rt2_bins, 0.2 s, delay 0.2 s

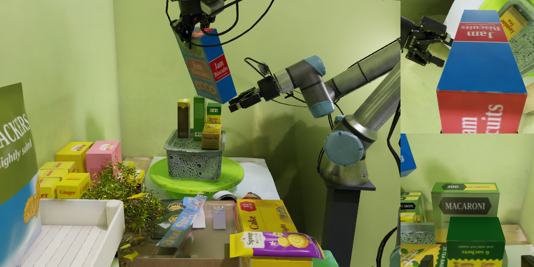R 425 -229 268, 89 4 -45, 4 -100 0, 85. L 516 -47 490, 4 -69 -72, 69 54 -48, 51. Camera 388 923 503, 11 -95 -28, -99 -12 1

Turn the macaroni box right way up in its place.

0 136 128 124 128 128 128 15 128 128 128 128 128 128 108
